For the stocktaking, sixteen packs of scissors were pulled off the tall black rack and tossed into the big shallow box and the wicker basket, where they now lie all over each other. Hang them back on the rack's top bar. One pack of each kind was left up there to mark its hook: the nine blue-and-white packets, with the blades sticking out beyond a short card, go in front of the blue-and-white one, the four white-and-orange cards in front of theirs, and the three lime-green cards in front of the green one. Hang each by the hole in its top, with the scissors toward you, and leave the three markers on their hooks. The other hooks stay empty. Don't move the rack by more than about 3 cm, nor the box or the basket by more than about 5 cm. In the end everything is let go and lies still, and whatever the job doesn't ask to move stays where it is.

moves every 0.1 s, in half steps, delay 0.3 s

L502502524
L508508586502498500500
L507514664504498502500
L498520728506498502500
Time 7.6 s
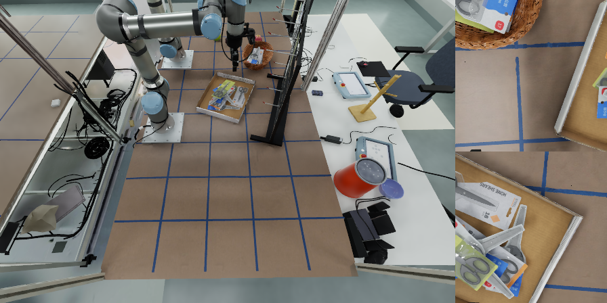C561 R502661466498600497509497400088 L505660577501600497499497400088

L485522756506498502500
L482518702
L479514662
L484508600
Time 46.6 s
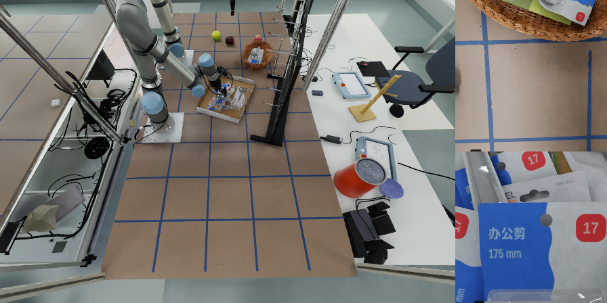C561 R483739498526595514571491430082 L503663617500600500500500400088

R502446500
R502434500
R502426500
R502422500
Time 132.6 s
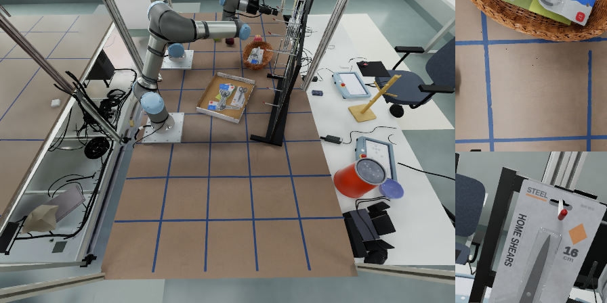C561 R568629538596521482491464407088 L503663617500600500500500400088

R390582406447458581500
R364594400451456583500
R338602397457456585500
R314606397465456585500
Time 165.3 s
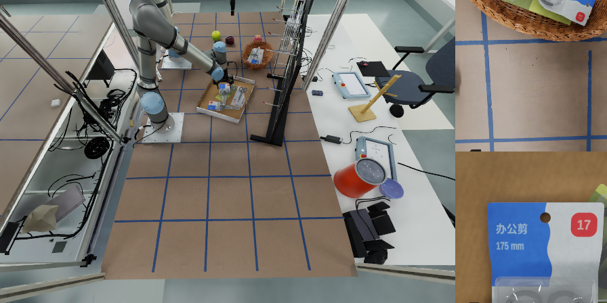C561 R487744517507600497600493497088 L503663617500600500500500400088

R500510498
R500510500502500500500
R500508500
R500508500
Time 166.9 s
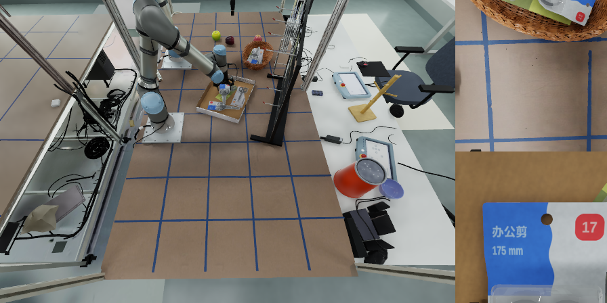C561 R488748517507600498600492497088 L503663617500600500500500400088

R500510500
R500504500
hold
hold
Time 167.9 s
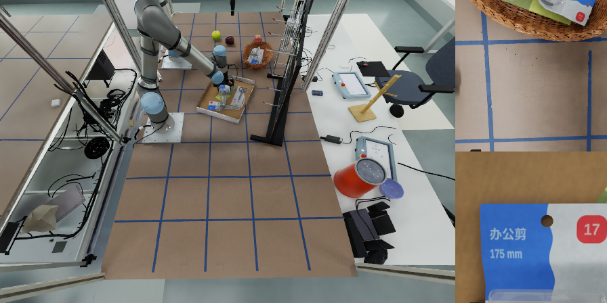C561 R488749517507600499600493497088 L503663617500600500500500400088

hold
R502488500500500498460
R502480500500500500460
R502462500500500500460
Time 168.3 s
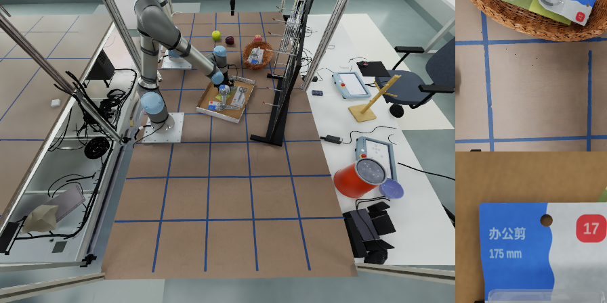C561 R488749517508600499600492497082 L503663617500600500500500400088

R500446500
R502434500
R500426500
R500422500
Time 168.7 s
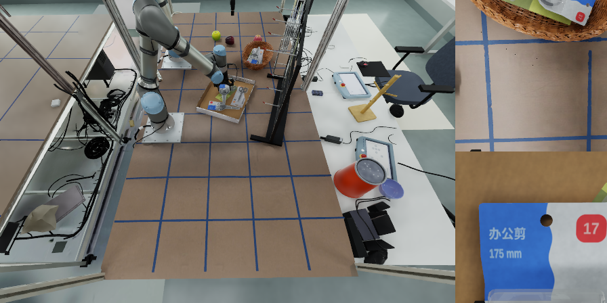C561 R488747517508600499600492497082 L503663617500600500500500400088

R500420500
R502420500
R502420502
R502420502
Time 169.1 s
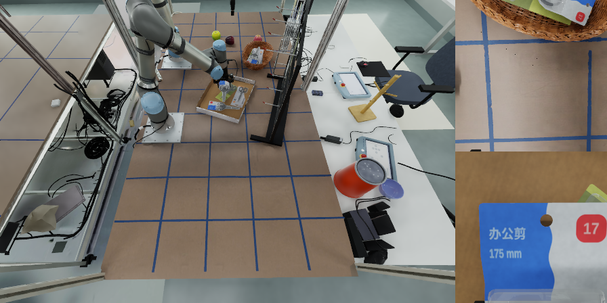C561 R488738517508600500600492497082 L503663617500600500500500400088

R500418502
R500438502
R500456502
R500474502
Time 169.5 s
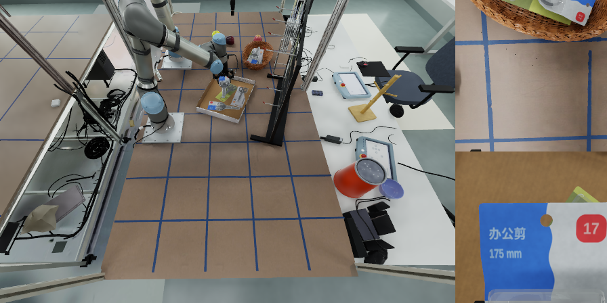C561 R488728517508600500600492497082 L503663617500600500500500400088

R500486502
R500494500
hold
hold
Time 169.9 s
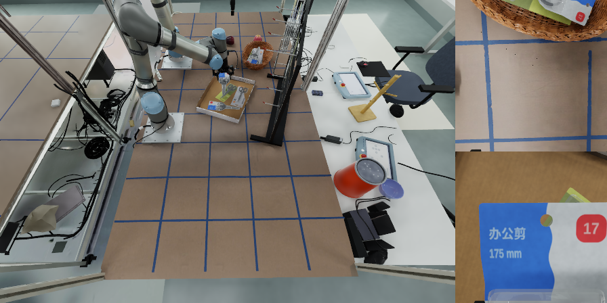C561 R488723517508600500600492497082 L503663617500600500500500400088

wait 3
R508498502500502498490
R528490506500506490490
R560476511502514478490
R600456518503522464490
R638432526507532450490
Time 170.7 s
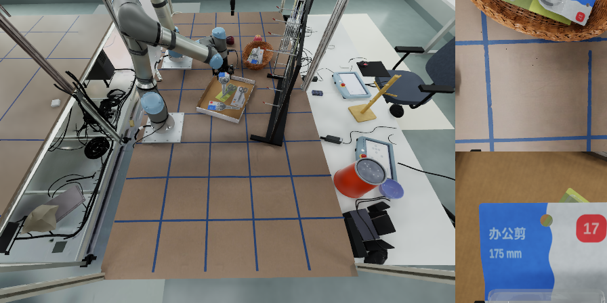C561 R488722517508600499600492496082 L503663617500600500500500400088

R673404533513542436490
R697374537521552424490
R713342536528562413490
R665370527525550432490
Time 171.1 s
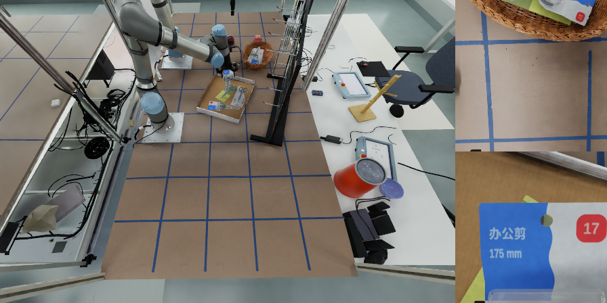C561 R501717519524597499596476486082 L503663617500600500500500400088

R664346525533554427490
R658322521543558421490
R660290515554566411490
R624328510545552427490
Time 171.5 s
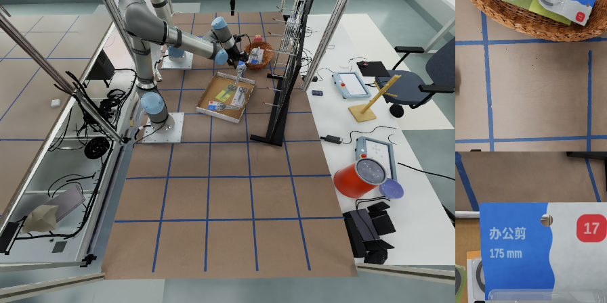C561 R524700523554584500578450462082 L503663617500600500500500400088

R612310502555554423490
R594300492563556421490
R582282485575558415490
R566276473584558412490
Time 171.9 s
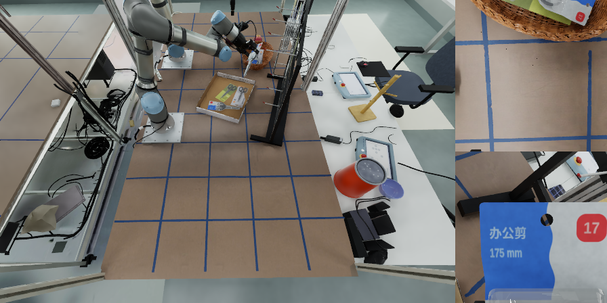C561 R542677525578562498547439436082 L503663617500600500500500400088

R543284465588554412490
R521304458589548418490
R503332454583542427490
R491362456573534437490
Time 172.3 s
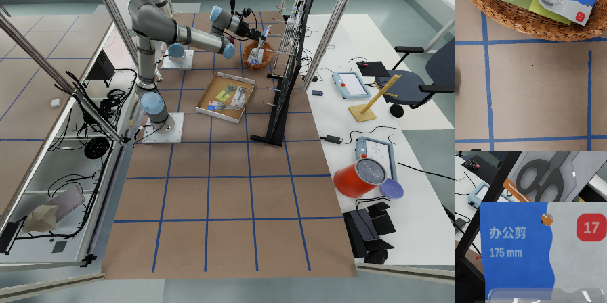C561 R552651524594533491508453412082 L503663617500600500500500400088

R487394460561526449490
R487428470545518461490
R492456480530512475490
R494478488516508486490
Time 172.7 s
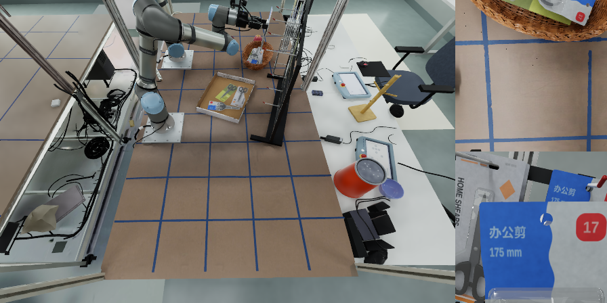C561 R553631518598508482483486403082 L503663617500600500500500400088

R498490494508504492490
hold
hold
hold
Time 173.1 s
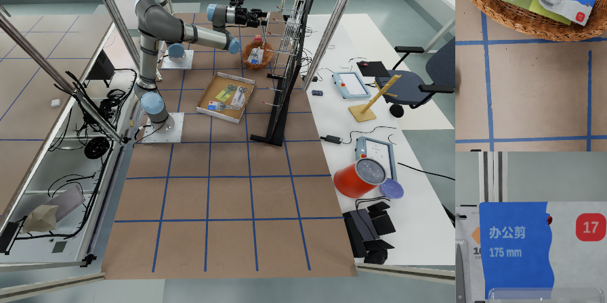C561 R552625516597500477477499403082 L503663617500600500500500400088

hold
hold
hold
hold
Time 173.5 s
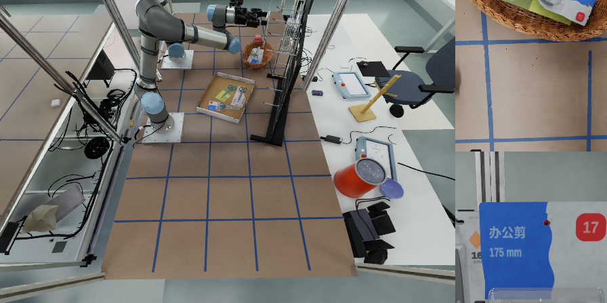C561 R552625516597500477477500403082 L503663617500600500500500400088

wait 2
R510504496
R522506494500498502490
R532510491500496502490
R532508491
R534506489
R534504489
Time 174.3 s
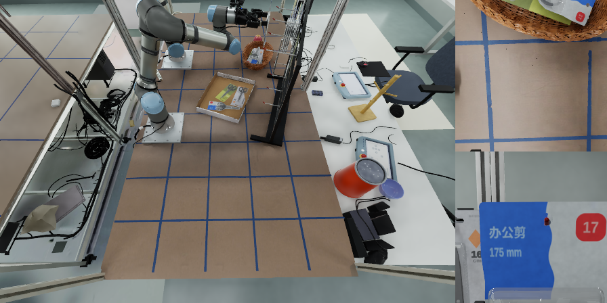C561 R553626516597500477477500403082 L503663617500600500500500400088

R532502489
R530502491
R528504492
R526506494
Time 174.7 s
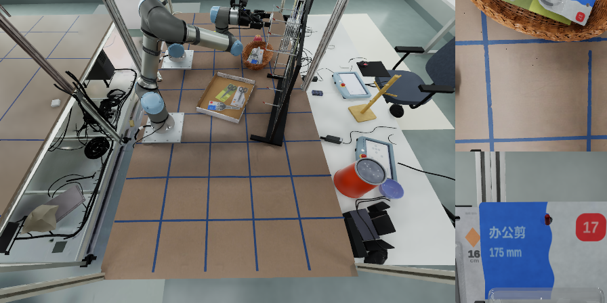C561 R557627514598500479479500402082 L503663617500600500500500400088

R524510494
R524510494
R524508492
R524504492502502500490
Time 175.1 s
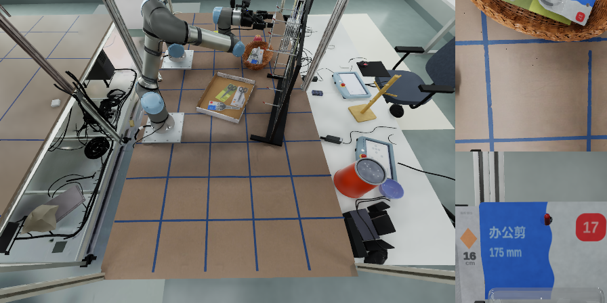C561 R560627513598500479479500402082 L503663617500600500500500400088

R528502490502504500490
R530502489502506500490
R532502489500508500490
R530502489500508500490
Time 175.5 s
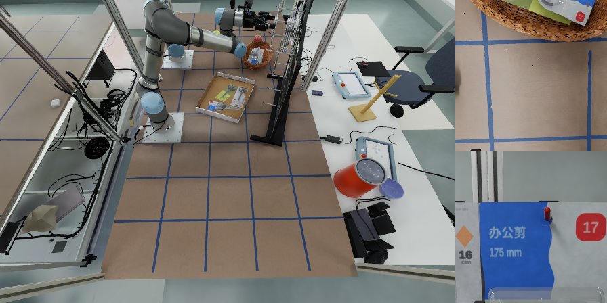C561 R563628513598500478478500402082 L503663617500600500500500400088

R530500489500508500490
R528500490500506500490
R526500492
R524500492500504500490
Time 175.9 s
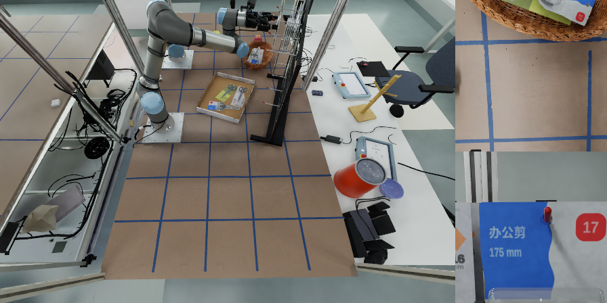C561 R567628512597501475475501403082 L503663617500600500500500400088

R522500492
R520500492500504500490
R516500494
R514500494
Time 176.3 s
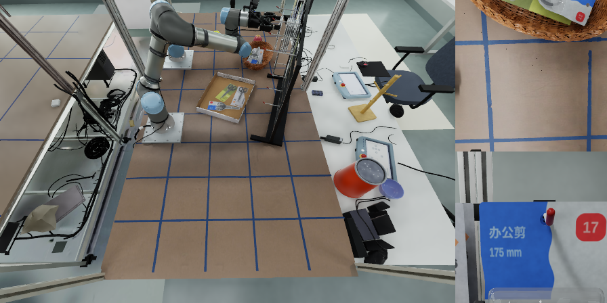C561 R570628511596501474474500404082 L503663617500600500500500400088

R512500496
R512500496
R512500496
R512500496
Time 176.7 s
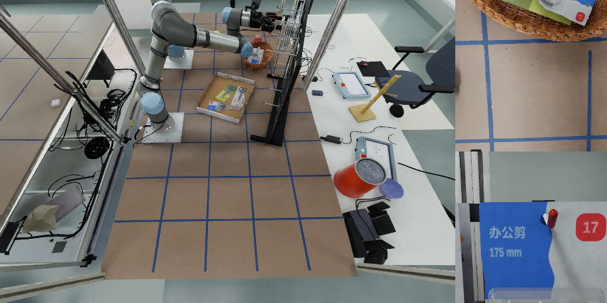C561 R572628510596500473473500404082 L503663617500600500500500400088

R510500496
R510502496
R510502496
R510500498
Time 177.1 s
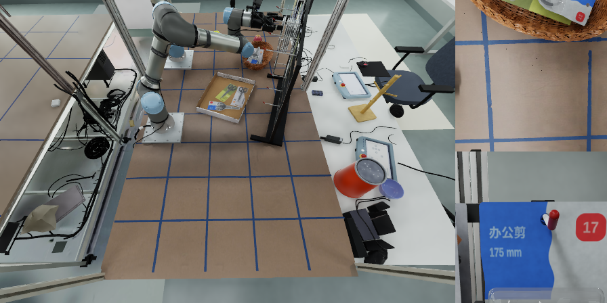C561 R573628510596500472472500404082 L503663617500600500500500400088

R508500498
R508500498
R508500498
R508500498
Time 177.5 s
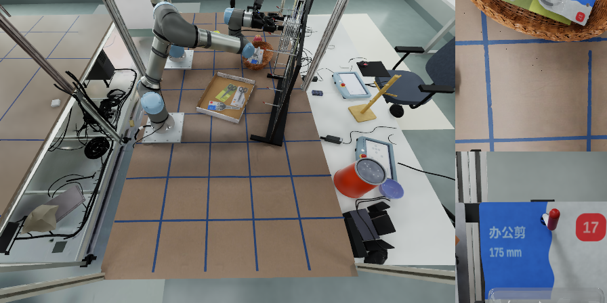C561 R574629509596500472472500404082 L503663617500600500500500400088

R510500498
R508500498
R506500498
R504500498
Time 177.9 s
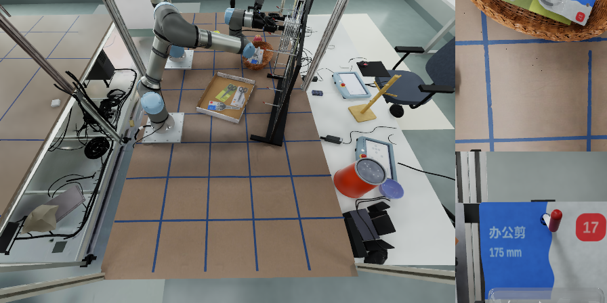C561 R575629509596500472472500404082 L503663617500600500500500400088

hold
hold
hold
hold
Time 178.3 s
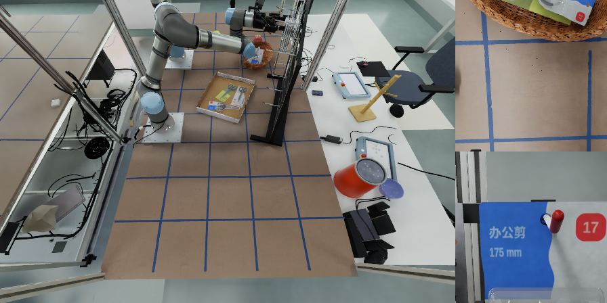C561 R576629509596501472472500404082 L503663617500600500500500400088

hold
R500502500500500500514
R500502500500500500507
R498502500500500500507
R496502502500500500507
R496502502500500500507
R496502502
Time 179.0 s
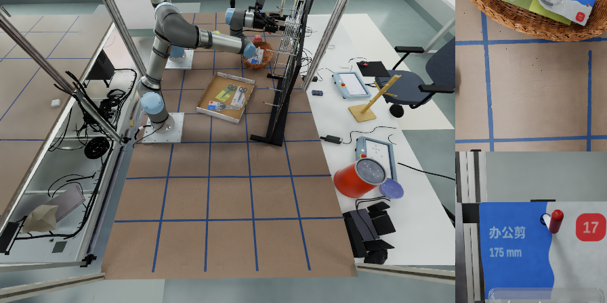C561 R576629509596501472472500404082 L503663617500600500500500400088

hold
hold
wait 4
R456498515
R373498540
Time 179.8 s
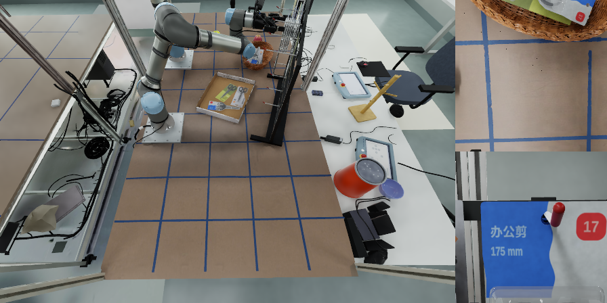C561 R575629509596501472472500404088 L503663617500600500500500400088

R331498549
R349500543
R390500528
R438500513
R470500507
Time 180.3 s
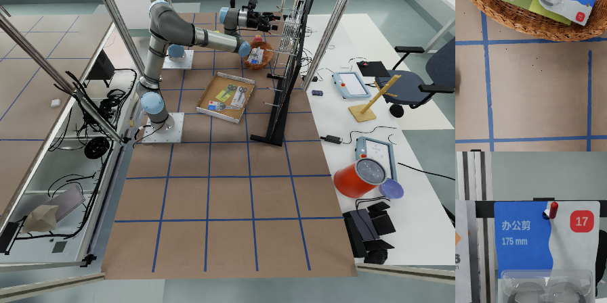C561 R561629513596501472472500404088 L503663617500600500500500400088

R486500502
R496500500
hold
R504500500
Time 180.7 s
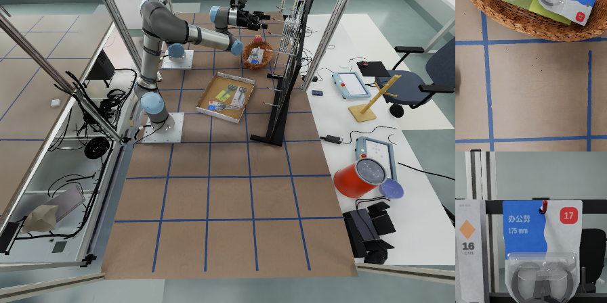C561 R554629515596501472472500404088 L503663617500600500500500400088

R506500500
R506500500
R506500500
R504502500
R504504500
hold
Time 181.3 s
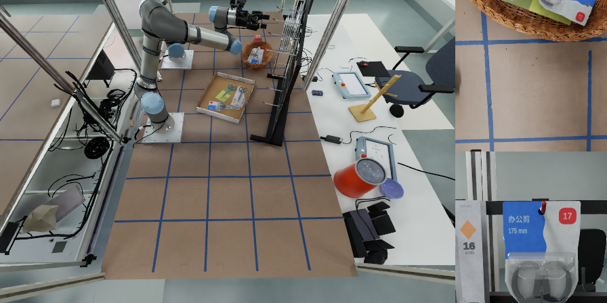C561 R553628515596500472472501404088 L503663617500600500500500400088

hold
hold
hold
hold
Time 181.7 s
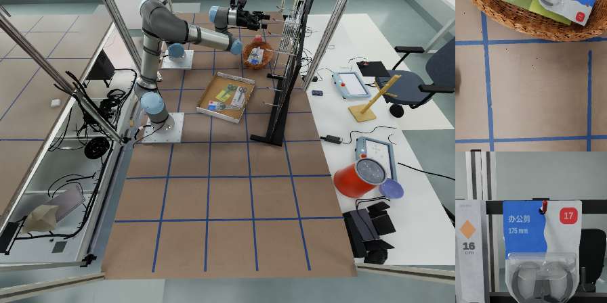C561 R554629515596501472472500404088 L503663617500600500500500400088

hold
R502500500492500504500
R508502502484498510500
R516504502470494519500
R524504504458492527500
R530508501447488535500
R532514501437484543500
R534522499429478549500
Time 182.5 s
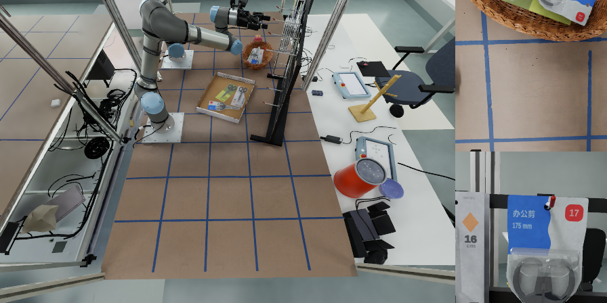C561 R555630516596503473474491404088 L503663617500600500500500400088

R532530495421474557500
R526540492413468564500
R518552486409462568500
R506562480407456574500
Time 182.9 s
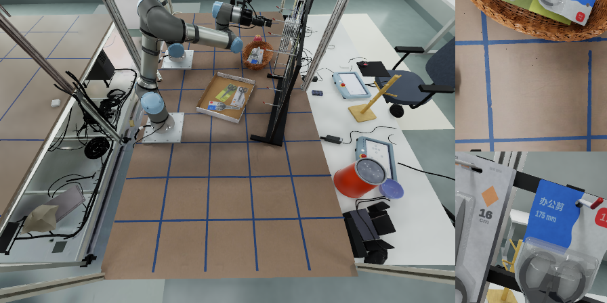C561 R559632516596515478485462409088 L503663617500600500500500400088

R494570474405450578500
R477578468407444580500
R459584463409438582500
R439588457415432584500
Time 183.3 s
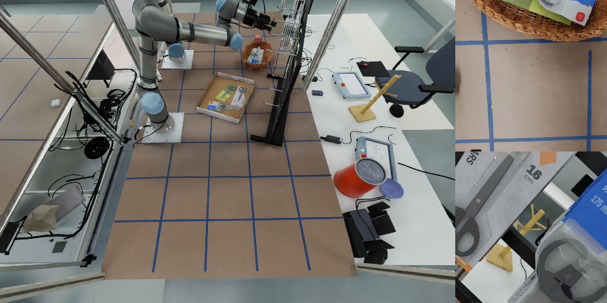C561 R562639514592535483514430430088 L503663617500600500500500400088

R419590453421428585500
R401588450428424587500
R383584448438422587500
R367578446445420585500
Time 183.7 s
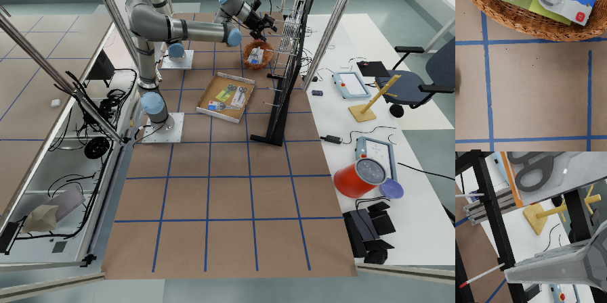C561 R557649510579560488554422468088 L503663617500600500500500400088

R353570447455420583500
R343560449463422581500
R335550453473424576500
R333540457481428572500
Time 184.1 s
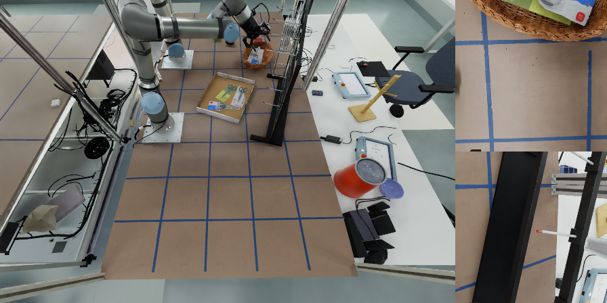C561 R543660504556582491583444509088 L503663617500600500500500400088

R337530463489432566500
R343522467495438560500
R355514473499446554500
R370508476501454546500
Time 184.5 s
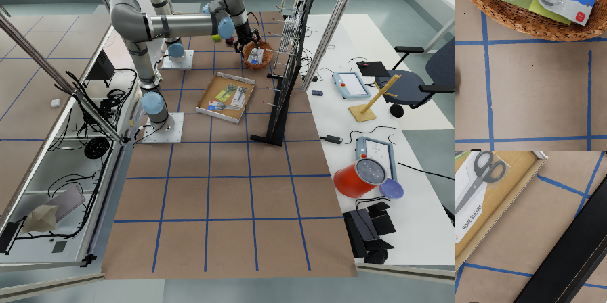C561 R524666498530595494588475541088 L503663617500600500500500400088

R388502482503462540500
R410500486505470530500
R434498491504478522500
R458496495502486514500
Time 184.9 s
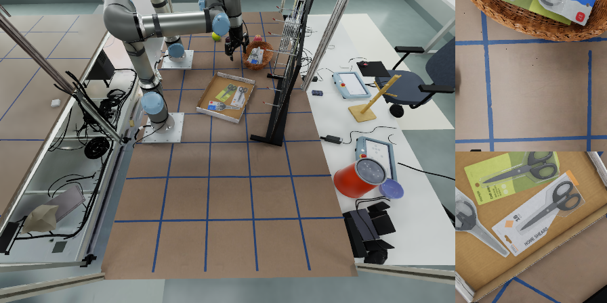C561 R507668495509600498580494560088 L503663617500600500500500400088

R474498496502492508500
R486498498500496504500
R494498498
R496498498
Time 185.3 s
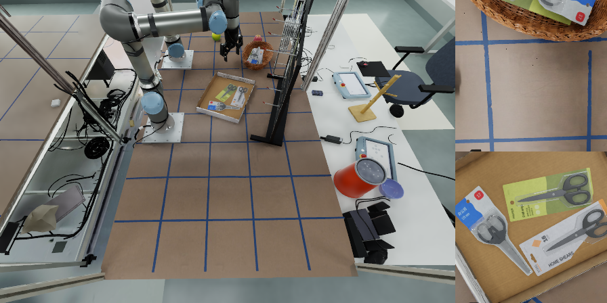C561 R499668494500600500575500567088 L503663617500600500500500400088

hold
hold
hold
hold
